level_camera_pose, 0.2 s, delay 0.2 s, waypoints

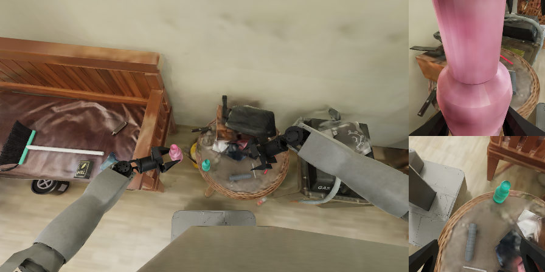R 186 797 212, -63 75 -19, -28 0 96, 84. L -118 819 233, 89 29 36, 38 0 -92, 50. Base. Head 0 68. Camera 1115, 0 93 37, 100 0 0
R546699303437575481472500596084 L470705308589529536538500408050 B500500500 E500500

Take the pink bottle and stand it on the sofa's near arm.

R557705306449583478460500592084 L455707314582530549551501414038
